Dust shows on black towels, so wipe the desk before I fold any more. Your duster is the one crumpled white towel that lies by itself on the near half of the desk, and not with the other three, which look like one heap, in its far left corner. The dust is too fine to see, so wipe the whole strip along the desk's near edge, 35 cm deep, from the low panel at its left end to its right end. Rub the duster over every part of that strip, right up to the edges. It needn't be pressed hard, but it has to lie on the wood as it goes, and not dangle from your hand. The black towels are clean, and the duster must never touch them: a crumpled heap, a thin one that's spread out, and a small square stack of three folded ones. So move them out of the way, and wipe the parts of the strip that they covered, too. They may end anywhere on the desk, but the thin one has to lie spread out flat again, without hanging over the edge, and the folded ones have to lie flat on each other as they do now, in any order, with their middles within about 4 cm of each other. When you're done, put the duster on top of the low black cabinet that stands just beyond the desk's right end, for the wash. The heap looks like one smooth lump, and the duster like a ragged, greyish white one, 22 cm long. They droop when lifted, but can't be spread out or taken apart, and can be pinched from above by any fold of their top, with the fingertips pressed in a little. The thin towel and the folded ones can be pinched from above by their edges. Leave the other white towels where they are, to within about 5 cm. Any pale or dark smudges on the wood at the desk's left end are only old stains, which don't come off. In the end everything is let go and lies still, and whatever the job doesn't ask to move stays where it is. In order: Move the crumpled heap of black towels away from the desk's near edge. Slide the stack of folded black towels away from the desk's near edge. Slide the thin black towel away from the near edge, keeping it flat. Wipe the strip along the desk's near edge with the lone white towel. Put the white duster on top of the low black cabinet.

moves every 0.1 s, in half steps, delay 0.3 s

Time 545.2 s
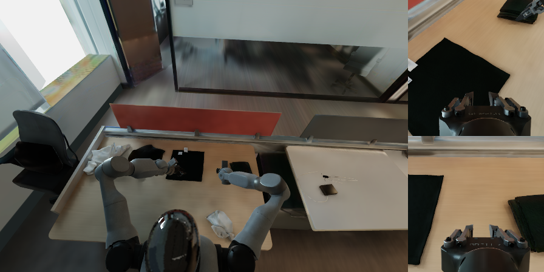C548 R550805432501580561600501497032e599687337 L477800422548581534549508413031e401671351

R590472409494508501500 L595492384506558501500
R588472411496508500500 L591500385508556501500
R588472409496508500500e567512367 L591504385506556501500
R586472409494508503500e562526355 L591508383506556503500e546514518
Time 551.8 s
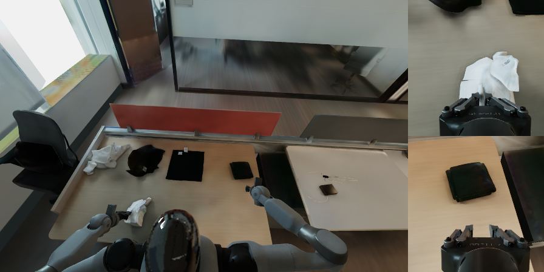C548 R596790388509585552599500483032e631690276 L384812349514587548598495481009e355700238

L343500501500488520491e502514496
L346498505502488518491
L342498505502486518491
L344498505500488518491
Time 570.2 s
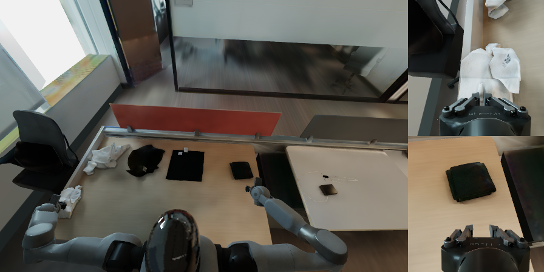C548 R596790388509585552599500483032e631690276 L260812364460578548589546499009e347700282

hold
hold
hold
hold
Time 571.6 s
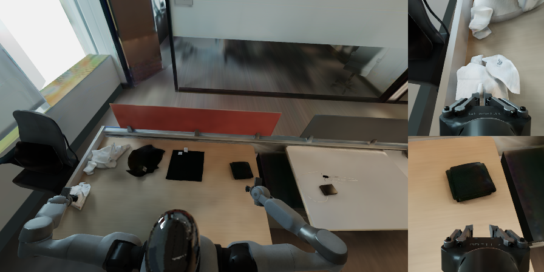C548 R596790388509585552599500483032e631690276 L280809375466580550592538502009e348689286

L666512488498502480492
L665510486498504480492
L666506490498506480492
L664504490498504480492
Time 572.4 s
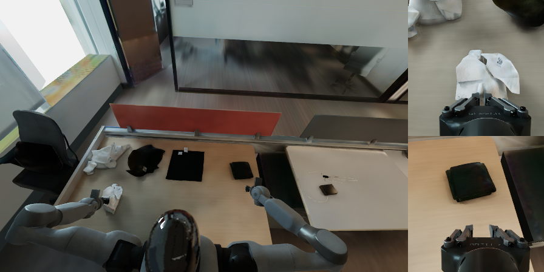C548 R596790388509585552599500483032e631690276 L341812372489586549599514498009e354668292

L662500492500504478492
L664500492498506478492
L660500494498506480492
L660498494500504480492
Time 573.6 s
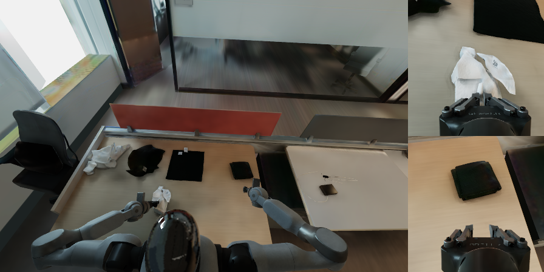C548 R591790387507585553599502483032e630689277 L429813368523585548597478492008e348713278

R390514461497494510500 L628496497501504488492
R392512460499494510500 L628496495499504488492
R396512462499494508500 L626498498499502488492e573582543
R398514462497494508500 L624500498499502488492e575570545
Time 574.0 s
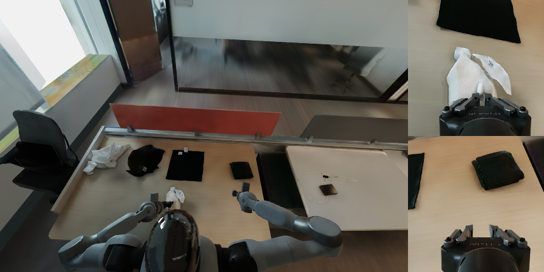C548 R568792380499585553598510485032e628682289 L458813367533582547594468489008e361745278

R419510470499496506500 L606500498499502490492
R441508476498496504500 L586500500499500492492
R471504487e494510519 L542502502
R491502495 L512502501e505502512
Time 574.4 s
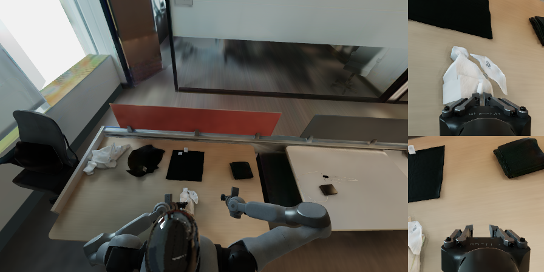C548 R548794373492585553598516488032e623680303 L484812366541579545591460488008e375762285

L498500504e495494511
hold
hold
L500500502500500500527
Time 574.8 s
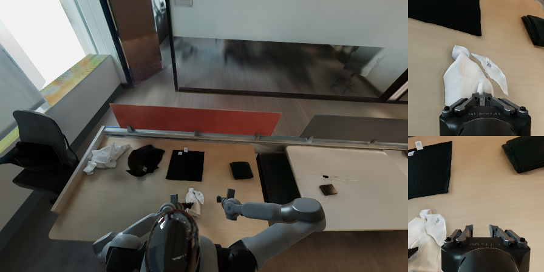C548 R542795371490585552598518489032e621681307 L492812366543578545590458489008e382767287

L500500502500500500527
L502500500500500500521
L502500500500500500506
hold
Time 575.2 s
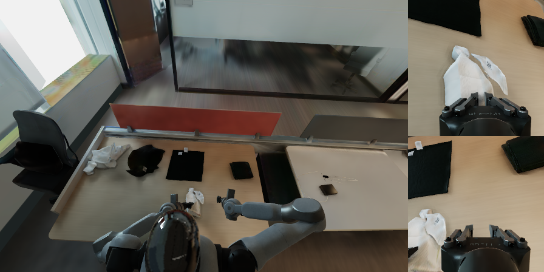C548 R542795371490585552598518489032e621681307 L492812366543578545590458488012e382766288

hold
hold
L491464493
L483428488
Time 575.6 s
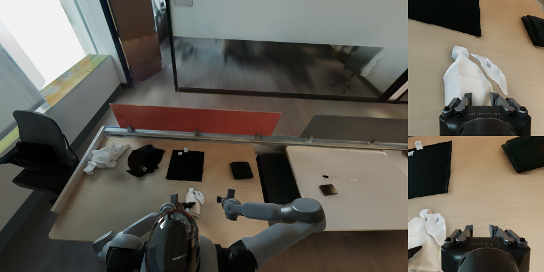C548 R542795371490585552598518489032e621681307 L492812366543578545590458488034e381766288

R468502497 L457418496504504502500
R437506494500496502500 L436434500504506504500
R396510488500490504500 L395460510505508510500e400394500
R382512485500492502500 L373476515505512512500e382354487
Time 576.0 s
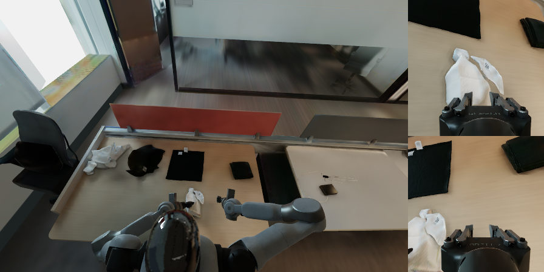C548 R541795371491585552598518488032e620682310 L489804364542579544590458489034e378763288

R370512483498490502500 L353484522506514516500
R370512485498490504500 L355486516503514514500
R376516488500492502500e404554588 L353490518502512516500
R382520487500492500500e401558576 L353492518502510516500
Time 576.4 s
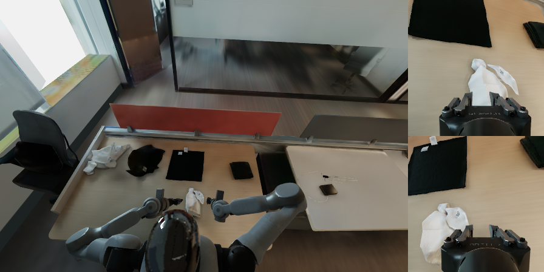C548 R522796369488585552598519492032e607684328 L467797367541580544591464481034e360740287

R407526491500494498500 L379494516501508512500
R436532498500496496500 L403496512501508512500
R468522501 L450500505501504506500
R490508501 L482504500
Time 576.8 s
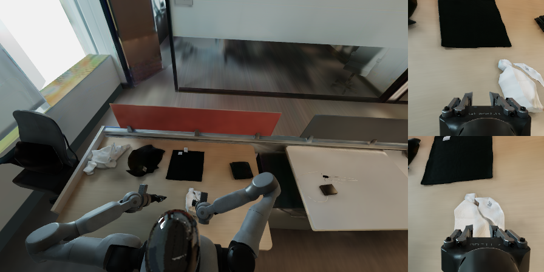C548 R498800366484585551598520497032e589693345 L438794370538583541592472472034e347703282

L501504494
hold
hold
hold
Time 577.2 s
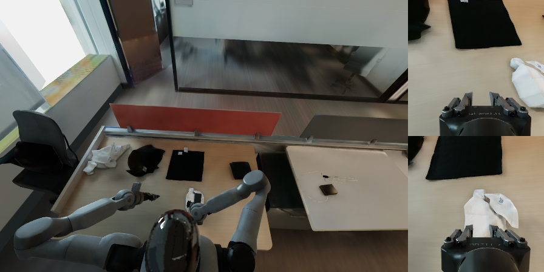C548 R492803366485585550598518499032e580697350 L429793372535584541592476470034e348688283

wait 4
R501524506500498500500
R501546510500496500500
R505556510
R503554510500496498500
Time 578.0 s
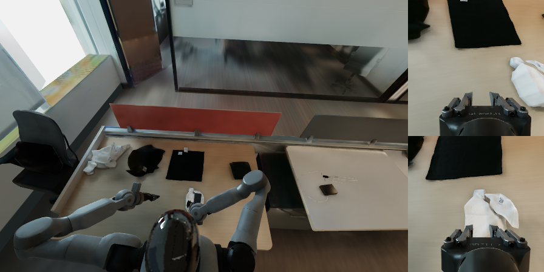C548 R492804366485585551598518499032e580697350 L429793371535584541592476469034e348687283

R501532506500496498469
R500510502500500500469
R498500500500500502480
R498498500500498500492
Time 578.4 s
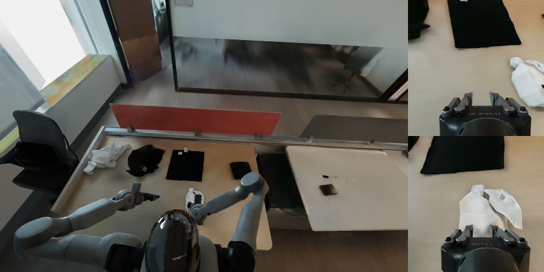C548 R492813368484585550598518501032e579702351 L429793371535584541592476469034e348687283

R498498500500500500492
R500498502502500500492
hold
hold
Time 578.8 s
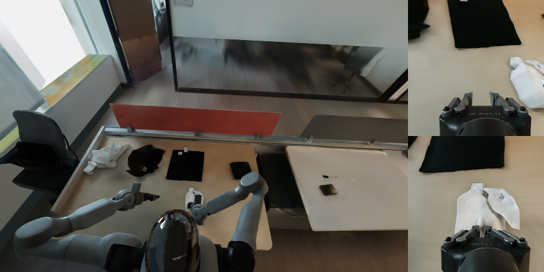C548 R493814368484585550598518501009e579703351 L429793371535584541592476469034e348687283

hold
hold
hold
hold
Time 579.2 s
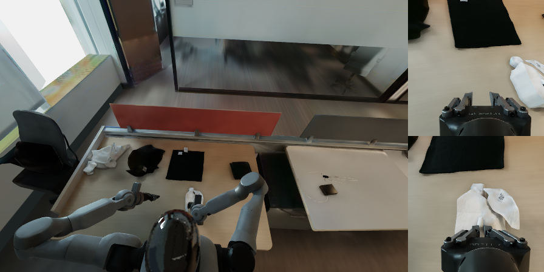C548 R493814368484585550598518501009e580703350 L429793371535584541592476469034e348687283

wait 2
R538500498501502508492
R576500497499506514492
R620504494498510518492
R630500493500510522492
R646502492497510514492
R642502492499504508492
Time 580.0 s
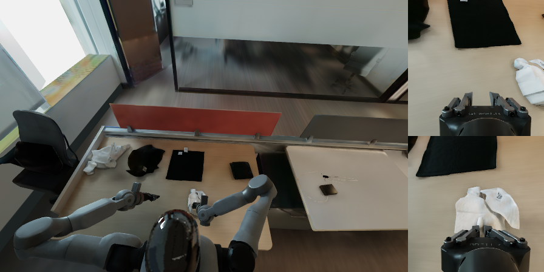C548 R501814368478583551597525500009e592701343 L429793371535584541592476469034e348687283

R641500498500502498492
R644502496499502490492
R641498502501500488492
R641500500501500488492
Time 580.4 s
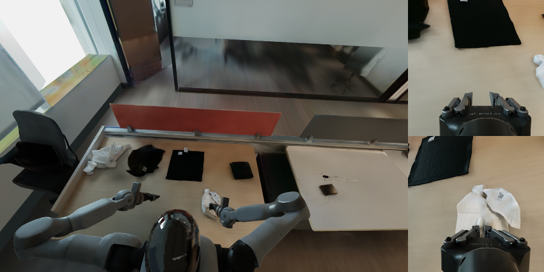C548 R528814366471581551594534499009e617694317 L429793371535584541592476469034e348687283

R641498502501500488492
R641498500501500488492
R641498502501500488492e511586308
R639498504501502490492
